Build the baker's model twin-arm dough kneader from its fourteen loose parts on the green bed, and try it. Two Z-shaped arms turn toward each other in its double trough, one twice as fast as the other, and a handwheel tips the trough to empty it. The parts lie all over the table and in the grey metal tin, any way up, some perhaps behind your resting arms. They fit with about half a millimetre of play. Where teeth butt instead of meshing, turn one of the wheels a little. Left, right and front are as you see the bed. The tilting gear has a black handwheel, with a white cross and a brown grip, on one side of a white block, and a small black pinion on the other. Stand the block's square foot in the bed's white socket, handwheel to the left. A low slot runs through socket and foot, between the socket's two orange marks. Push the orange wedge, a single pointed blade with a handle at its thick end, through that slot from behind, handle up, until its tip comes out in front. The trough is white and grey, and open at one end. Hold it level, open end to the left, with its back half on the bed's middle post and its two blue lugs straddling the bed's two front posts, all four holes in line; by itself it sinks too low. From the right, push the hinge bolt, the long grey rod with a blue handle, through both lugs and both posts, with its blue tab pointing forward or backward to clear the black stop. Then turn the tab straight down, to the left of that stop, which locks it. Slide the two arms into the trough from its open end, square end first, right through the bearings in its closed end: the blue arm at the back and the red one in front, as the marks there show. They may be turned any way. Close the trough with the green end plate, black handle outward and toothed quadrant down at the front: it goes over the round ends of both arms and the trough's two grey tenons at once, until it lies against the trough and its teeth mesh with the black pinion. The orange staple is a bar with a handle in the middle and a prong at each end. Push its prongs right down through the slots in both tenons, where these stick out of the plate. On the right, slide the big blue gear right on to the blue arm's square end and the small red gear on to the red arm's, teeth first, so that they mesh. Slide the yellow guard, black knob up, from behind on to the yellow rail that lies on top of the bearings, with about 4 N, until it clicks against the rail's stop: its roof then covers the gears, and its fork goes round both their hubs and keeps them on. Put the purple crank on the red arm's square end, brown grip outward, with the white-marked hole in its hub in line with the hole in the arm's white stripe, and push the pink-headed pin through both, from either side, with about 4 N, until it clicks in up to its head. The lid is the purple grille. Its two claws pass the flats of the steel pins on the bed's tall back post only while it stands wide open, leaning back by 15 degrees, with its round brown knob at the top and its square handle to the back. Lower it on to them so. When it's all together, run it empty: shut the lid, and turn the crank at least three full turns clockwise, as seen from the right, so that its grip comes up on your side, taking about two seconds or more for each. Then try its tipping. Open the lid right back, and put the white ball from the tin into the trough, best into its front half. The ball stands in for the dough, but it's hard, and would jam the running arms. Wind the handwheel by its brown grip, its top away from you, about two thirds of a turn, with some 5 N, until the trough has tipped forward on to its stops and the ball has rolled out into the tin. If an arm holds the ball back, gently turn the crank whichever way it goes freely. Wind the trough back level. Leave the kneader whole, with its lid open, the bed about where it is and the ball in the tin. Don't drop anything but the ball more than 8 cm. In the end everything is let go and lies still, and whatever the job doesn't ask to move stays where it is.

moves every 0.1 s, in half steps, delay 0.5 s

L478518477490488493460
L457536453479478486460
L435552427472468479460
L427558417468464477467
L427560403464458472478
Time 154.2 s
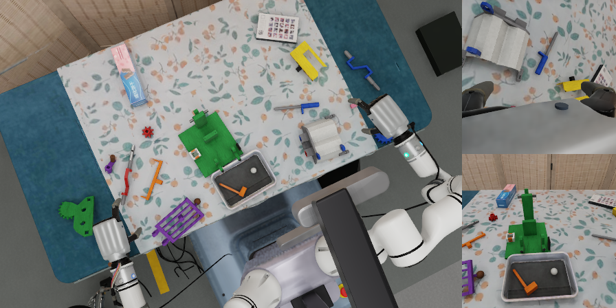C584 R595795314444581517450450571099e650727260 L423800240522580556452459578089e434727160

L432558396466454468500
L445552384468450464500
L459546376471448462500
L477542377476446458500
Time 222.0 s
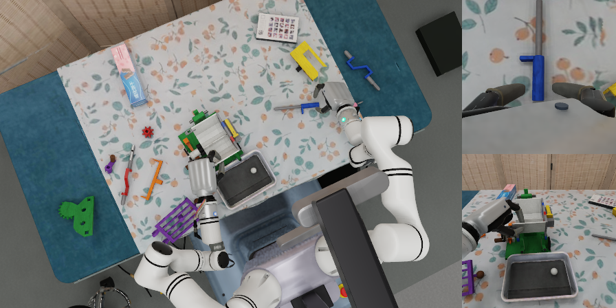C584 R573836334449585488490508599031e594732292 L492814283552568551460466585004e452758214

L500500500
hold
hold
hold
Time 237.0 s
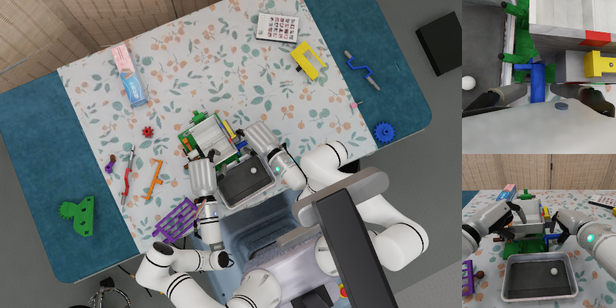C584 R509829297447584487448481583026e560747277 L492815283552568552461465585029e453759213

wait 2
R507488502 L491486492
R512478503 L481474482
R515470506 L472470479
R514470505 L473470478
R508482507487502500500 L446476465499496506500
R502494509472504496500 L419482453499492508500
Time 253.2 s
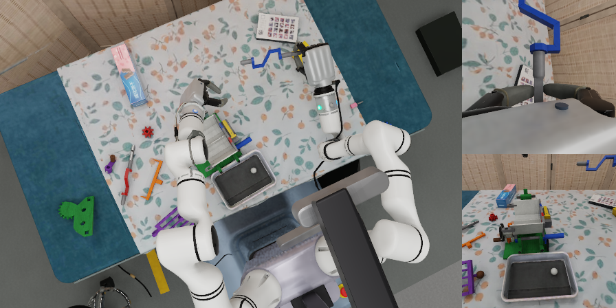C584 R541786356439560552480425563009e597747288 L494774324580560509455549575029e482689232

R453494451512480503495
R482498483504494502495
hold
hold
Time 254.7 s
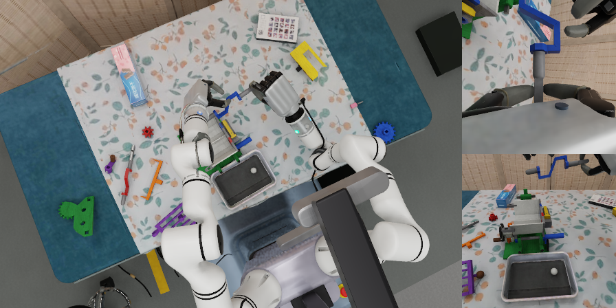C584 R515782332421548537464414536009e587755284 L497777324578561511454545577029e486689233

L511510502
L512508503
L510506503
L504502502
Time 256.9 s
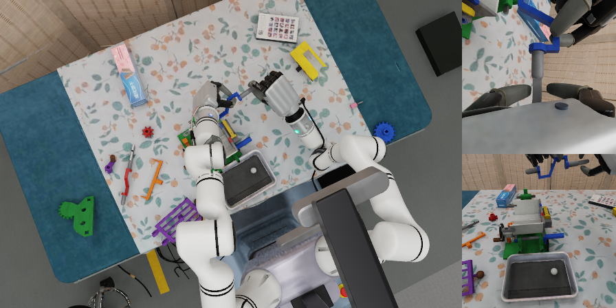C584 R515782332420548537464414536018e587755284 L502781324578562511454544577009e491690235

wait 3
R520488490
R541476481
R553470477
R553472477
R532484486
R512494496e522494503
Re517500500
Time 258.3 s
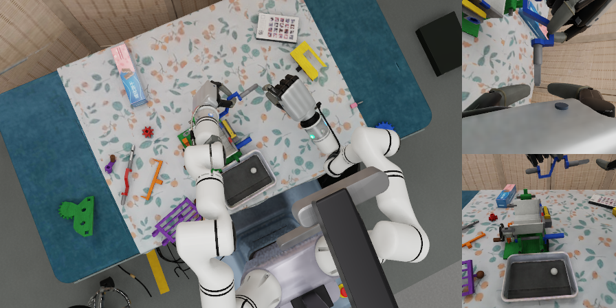C584 R524776327421548537464414536019e594749287 L502781324578562512454544577009e491690235

hold
R544494509495502494500 L458488481508500507495
R588486517492502489500 L419476463514500512495
R624484519486506485500 L412488453520498517495
R636490510484506482500e611426494 L432504453524498519495
R640508497482506483500e614438479 L454524452524500519495
R639524488480508483500 L461526459524500519495
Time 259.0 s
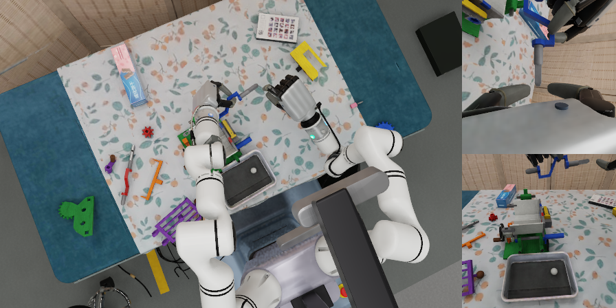C584 R527776327421550536463415537019e599746287 L500780323577563512453542578009e489689233

R632542476478508481500 L470536457522500519495
R629546468480508483500 L473538458520500517495
R620558457478508484500e572488456 L473540458522500519495
R614564452476508485500e568496451 L473540458522498519495
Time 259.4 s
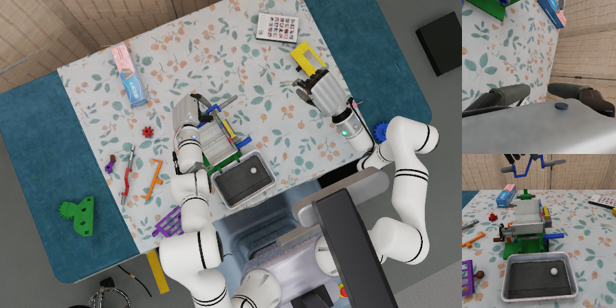C584 R553775329428561532456424547019e615734287 L485780314568569524448523583009e484686231

R603564450478508487500 L473544455522498519495
R593558450480508487500 L472544453523500520495
R552534469487504492500 L475568454526500525495
R517512490 L480588460530500527495
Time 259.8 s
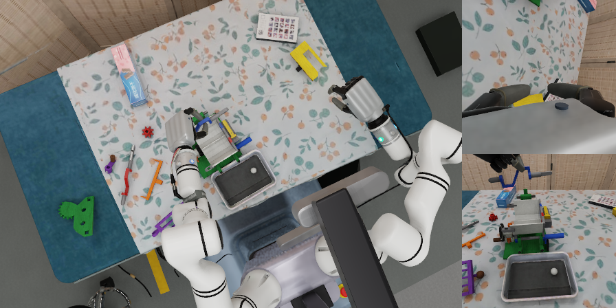C584 R578784323437574525451437561019e629729281 L479787306559573535447503585009e484695236

Re510496490 L500606480526500521495
Re512498489 L514610505520500517495
L513568508510500507495
L508526497
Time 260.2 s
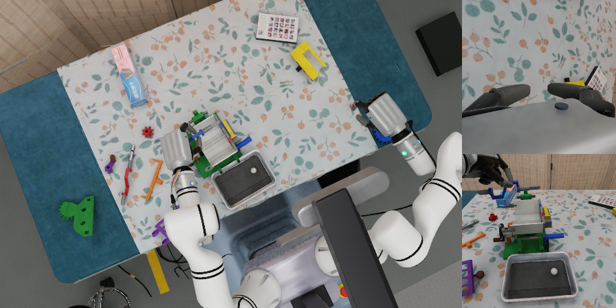C584 R595795314444581517450451571019e638729274 L473796298548574548448479583009e482718241

hold
hold
hold
hold
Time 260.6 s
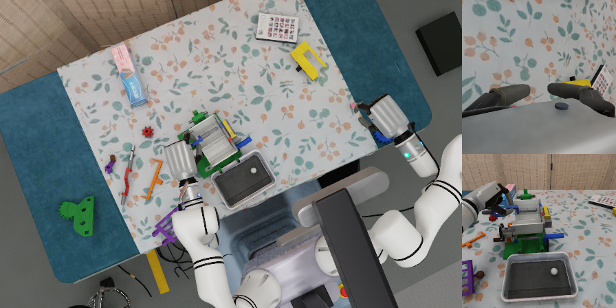C584 R595795314444581517450451571019e640729273 L474815297539571559451462579009e482746239

hold
hold
L504502502
L508502504
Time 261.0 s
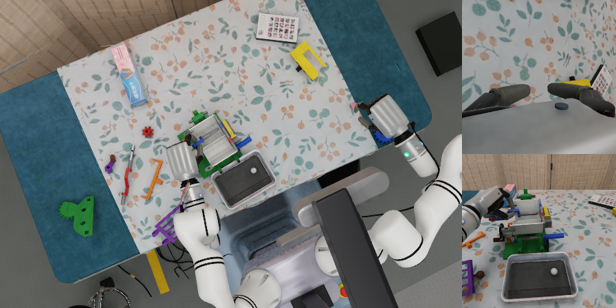C584 R595795314444581517450451571019e640728273 L474815297539571559451462578009e482748238

L510502507502502499495
L510502507
L508502504e488500497
L508502504e485500496
L505498506
L505498506
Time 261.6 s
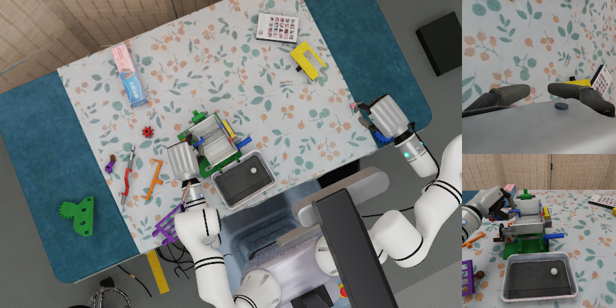C584 R595795314444581517450451571019e640728273 L475815297539571559452461578009e482748238

L506500505
L508500507
L508500507
L509500506e488500497
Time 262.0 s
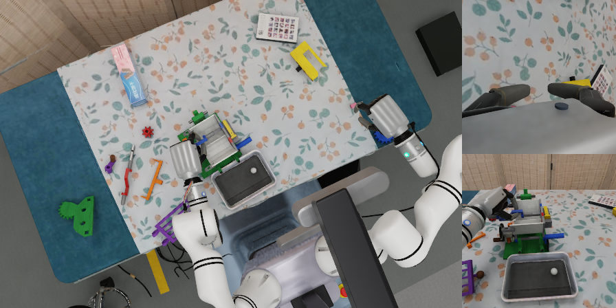C584 R595795314444581517450451571019e640728273 L477815298540570559452462579009e481748238

L512500506e488500497
L510498507
L510500507
L512500509
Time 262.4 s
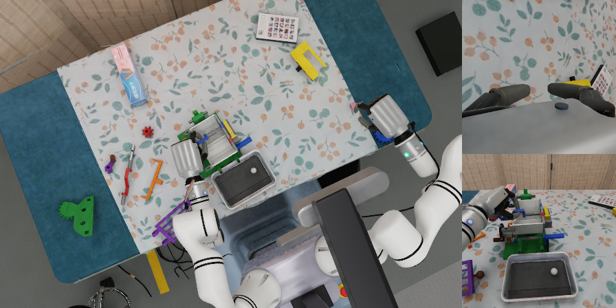C584 R595795314444581517450451571019e640728273 L478815299540570559452461579009e481748238

L513500508
L512500506
L509500506e490502497
L508500507e488502497
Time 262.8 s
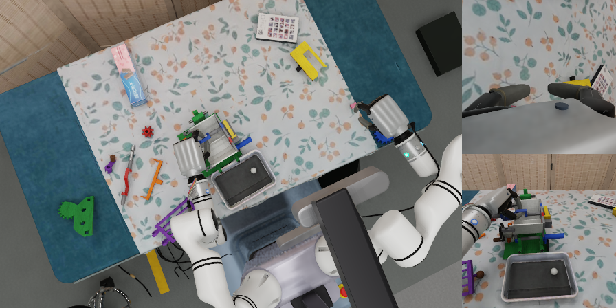C584 R595795314444581517450451571019e640728273 L480815300540570559452461579009e480748237

L506500505
L506500505
L506500505
L509500506
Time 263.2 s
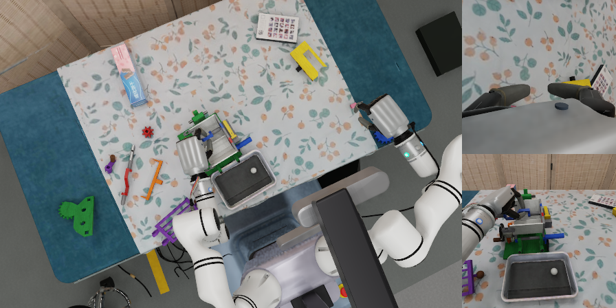C584 R595795314444581517450451571019e640728273 L482815301539571559452461579009e481748238

L510500507
L513500508
L512500506e492502496
L510500507e489504496
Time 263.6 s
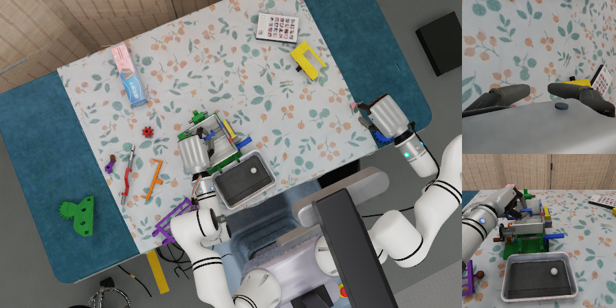C584 R595795314444581517450451571019e640728273 L483815302540570559452461579009e480748237

L512500509
L510500507
L512500506
L513500508
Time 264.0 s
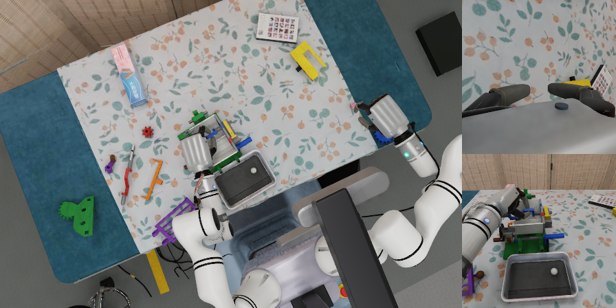C584 R595795314444581517450451571019e640728273 L485815303539571559452461579009e481748238

L510500507
L509500506
L506500505
L508500504e492504496
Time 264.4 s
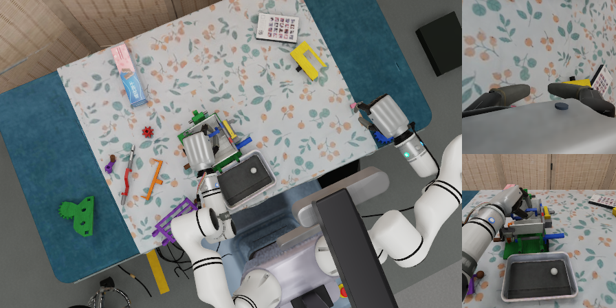C584 R595795314444581517450451571019e640728273 L487815305540570559452461579009e481749237

L506500505e489504496
L505500504
L504498502
L504498502
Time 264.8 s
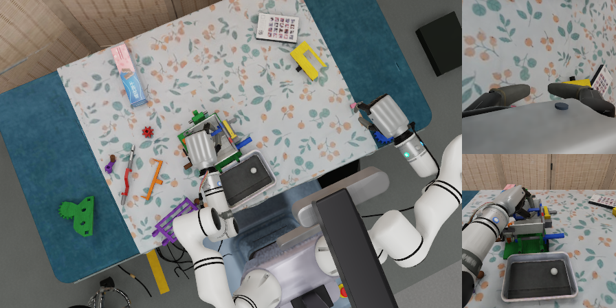C584 R595795314444581517450451571020e640728273 L489815306540570559452462579009e481749237

L504498502
L504498502
L500500500
hold
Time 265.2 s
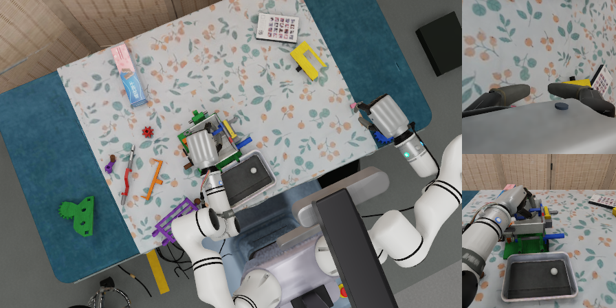C584 R595795314444581517450451571020e640728273 L489815306539571559451462578009e480749237

hold
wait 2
L500500500500500500537
L500500500500498500537
L500500500500498500524
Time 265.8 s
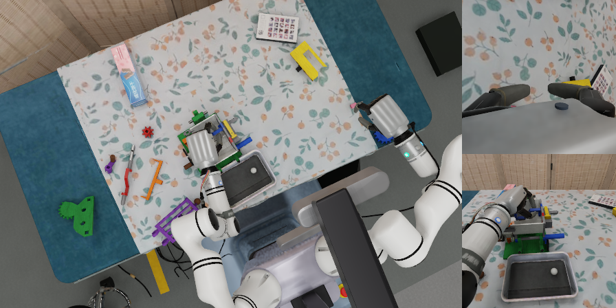C584 R595795314444581517450451571020e640728273 L489815306540570559452462579009e480749237

L497502500498498501506
hold
hold
hold
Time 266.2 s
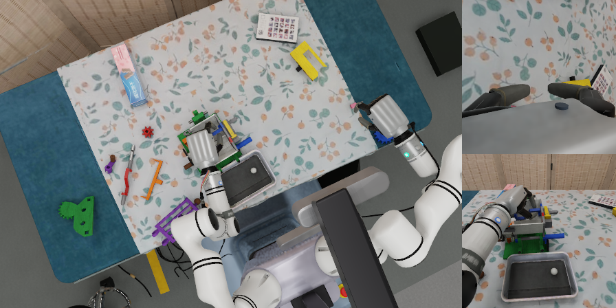C584 R595795314444581517450451571020e640728273 L490815306540570559452462579033e480749237

hold
hold
hold
hold
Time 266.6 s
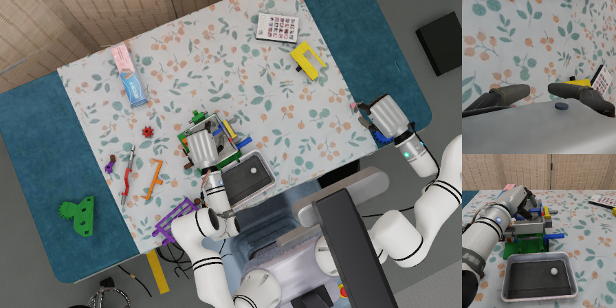C584 R595795314444581517450451571020e640728273 L489815306539571559451462578036e480749237

L493486490
L487474480
L482466476
L481466474
L450488470496488498488
L419512466489474496488
L386530456481460492495e440494477
L372532446479454488500e431490472
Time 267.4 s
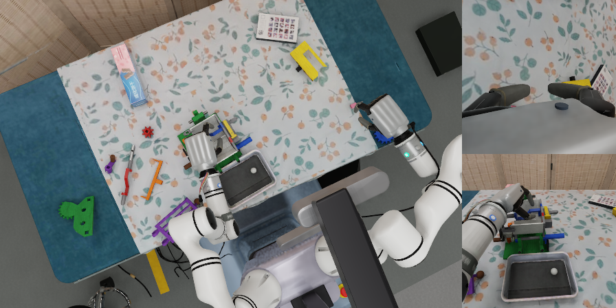C584 R595795314444581517450451571020e640728273 L487811302539571558451462579036e477746237

L361534442479450488500
L361536442477450490500
L361538442476450488500
L361538442476448488500
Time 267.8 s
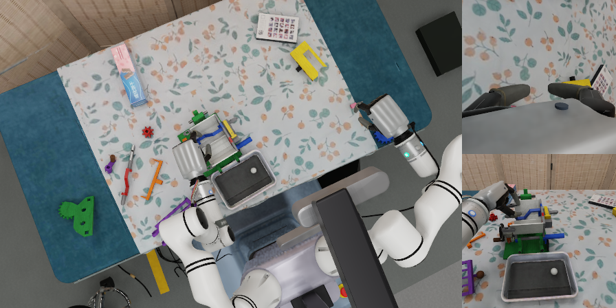C584 R595795314444581517450451571020e640728273 L470814294531575559435471571029e469742235

L362536444477450490500e448478464
L364534442479450488500e451482462
L381530449483456490500
L400526457486462491500
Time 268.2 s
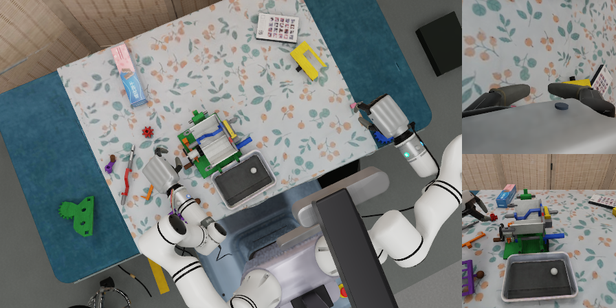C584 R595795314444581517450451571020e640728273 L445820284519582555415485551029e459739231

L448516477492480493500
L481504492500492497500
hold
hold
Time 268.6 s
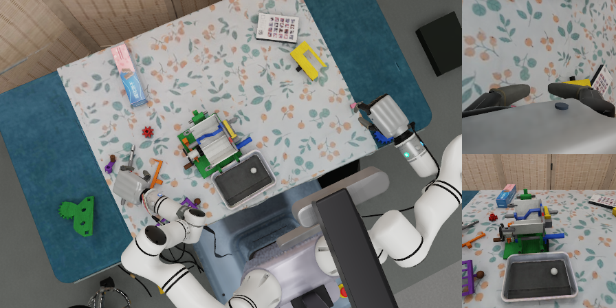C584 R595795314444581517450451571020e640728273 L417827272506590544402498519029e450734225

hold
L501516504
L502526509
L504530509497500500500
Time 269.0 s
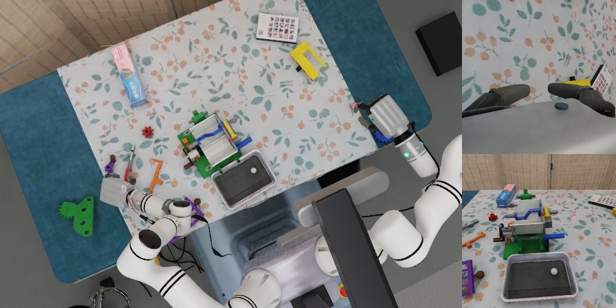C584 R595795314444581517450451571020e640728273 L412828270505590543401500513029e449734224

L502518503
L502512503
L502512506
L503514508
L502516506
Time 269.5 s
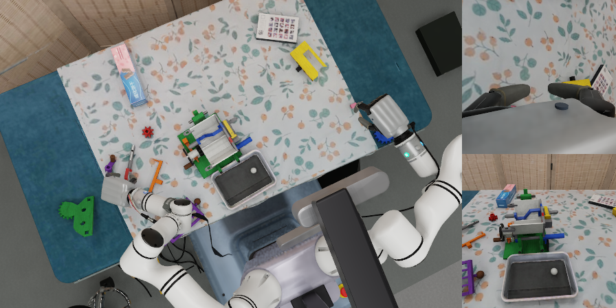C584 R595795314444581517450451571020e640728273 L412832272505590543401500512029e450737224

L502514506
L502514506
L500510503
L500506500
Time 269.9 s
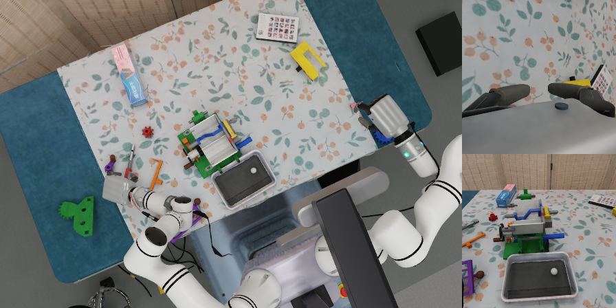C584 R595795314444581517450451571020e640728273 L412835272505590542401500512029e451740225

L500502497500500500473
L500502497500500500473
L499502498500500500495
L499500498500500500495
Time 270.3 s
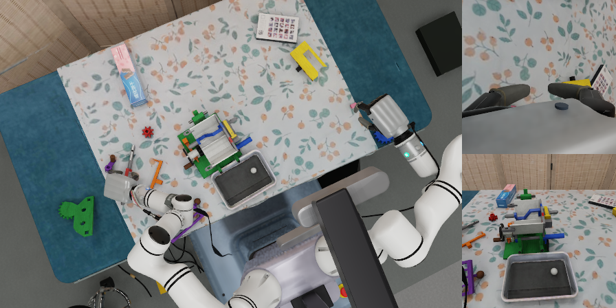C584 R595795314444581517450451571020e640728273 L413837274505590543401500512029e453742225

L502500499499500498495
hold
hold
hold
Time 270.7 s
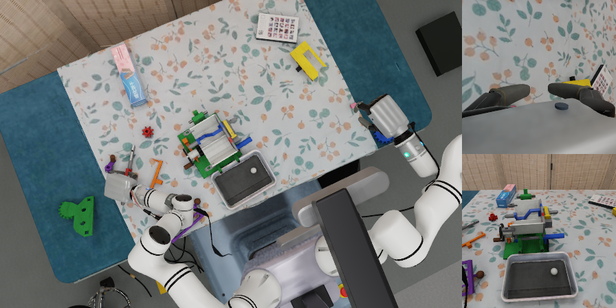C584 R595795314444581517450451571020e640728273 L413837274505590543401500512009e453742225

hold
L501484502
L501466502
L495452504
L492448503
L513430490504508502495
L532412479506518501495
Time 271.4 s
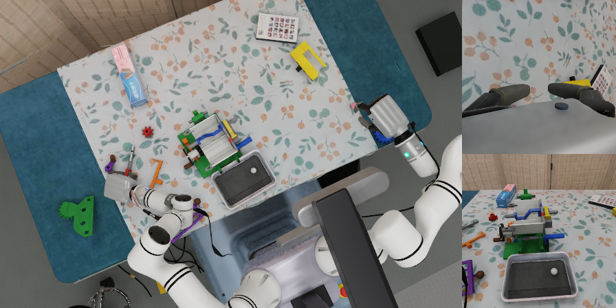C584 R595795314444581517450451571020e640728273 L413837273506591542401501512009e452740225

L560408483506532501495
L580414493507542500495
L607438512508554497495
L615454523509558498495
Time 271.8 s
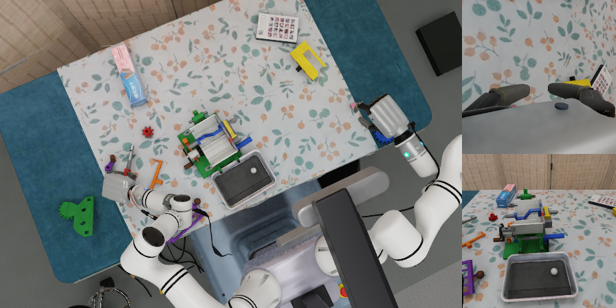C584 R595795314444581517450451571020e640728273 L415827272508590543401502514009e449731224

L626466530510560497495e494494492
L626470530510558497495e495498494
L621496534509550496495
L620518540508544497495
